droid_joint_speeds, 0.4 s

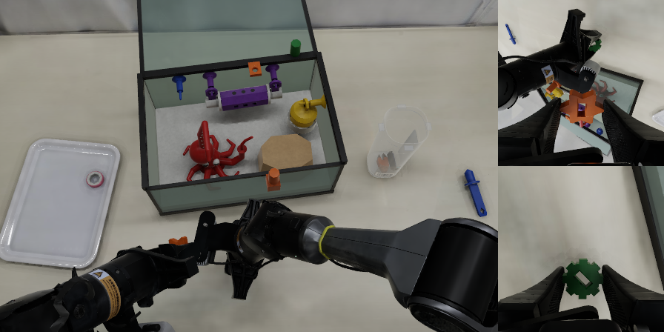R joints 58 111 -59 4 30 -24, 186 32 48, 7 23 -97, 98 -19 3, 41. L joints -66 47 -31 24 39 94, 145 112 229, 48 -48 -73, 4 85 -53, 47. Camera 3 4 852, 40 1 -92, -2 -100 -1

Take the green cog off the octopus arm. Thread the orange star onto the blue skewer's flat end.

[0.00, 0.08, 0.02, 0.04, -0.10, -0.04, 1.00, 0.00, 0.00, 0.00, 0.00, 0.00, 0.01, 0.98]
